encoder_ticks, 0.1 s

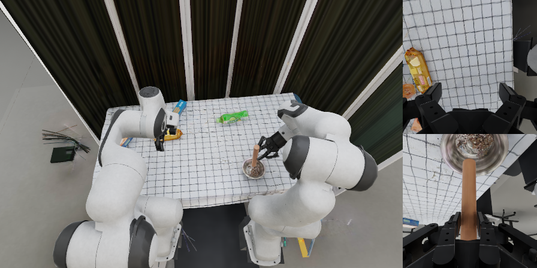R joints -15 -1 -3 -142 32 99 -19, 330 -230 183, -35 68 -64, -89 -46 0, 24. L joints -1 -41 -1 -153 0 111 45, 326 243 301, -2 1 -100, -100 2 2, 85. Camera -178 40 1165, 54 3 -84, 4 -100 -1
1872,2036,2008,432,2415,3169,1832,24,2038,1586,2041,304,2049,3316,2560,85

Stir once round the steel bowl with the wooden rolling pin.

1856,2069,1991,454,2426,3128,1814,0,2038,1586,2041,304,2049,3316,2560,85
